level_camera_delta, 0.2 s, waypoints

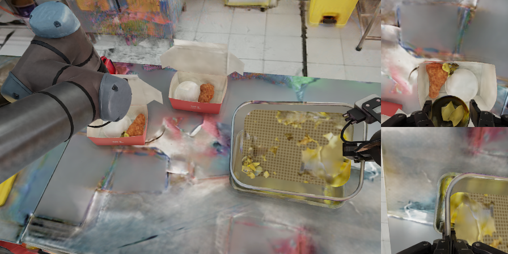R 313 573 277, 2 94 35, -99 -3 13, 4. L -276 593 486, 0 98 17, -100 0 2, 56. Camera 769, -8 83 55, 100 9 0

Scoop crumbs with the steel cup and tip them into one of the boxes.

R499493511480504500496 L499500500500500500461
